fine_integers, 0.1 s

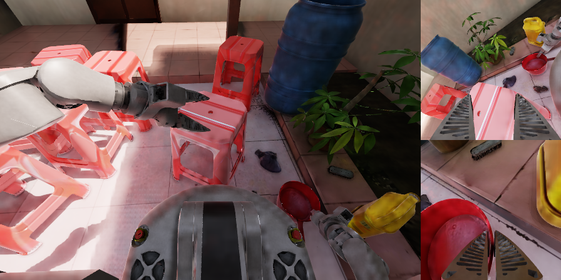R 294 -494 3, 50 -28 -82, -73 -65 -22, 12. L 442 42 522, 43 -69 -58, -82 -3 -57, 90. Base. Head 0 50. Camera 40 26 881, 64 0 -77, 0 -100 0
29367,-49422,328,26659,-12994,9271,1207,44193,4164,52211,16871,-21047,13850,8955,0,0,0,0,8791

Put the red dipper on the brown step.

29397,-49357,283,26663,-12969,9257,0,44198,4160,52221,16854,-21047,13836,8935,-9,-6,-1,0,8795
